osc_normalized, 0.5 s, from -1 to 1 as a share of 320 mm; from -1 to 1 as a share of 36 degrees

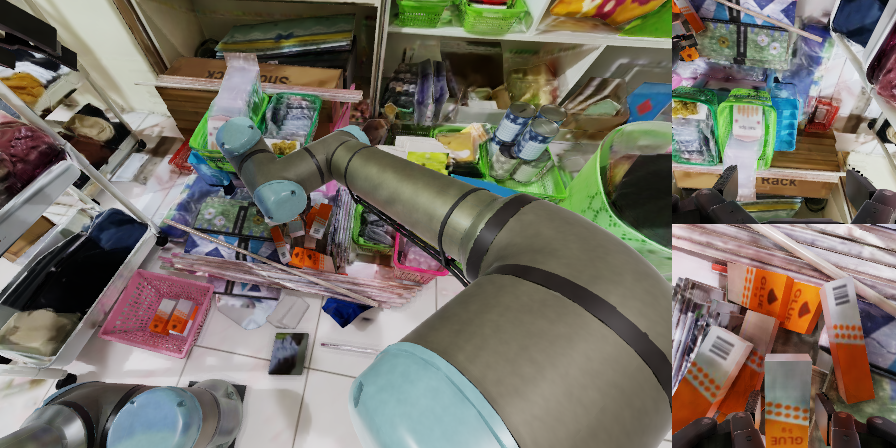R 459 159 126, 8 -13 -99, -25 96 -15, 47. L 440 441 551, 55 0 -84, -1 100 0, 87. Camera 77 0 750, 51 6 -86, 7 -100 -3

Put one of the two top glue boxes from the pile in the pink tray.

[0.000, -0.002, -0.015, -0.001, 0.004, 0.002, -0.05, 0.000, 0.000, 0.000, 0.000, 0.000, 0.000, -0.99]
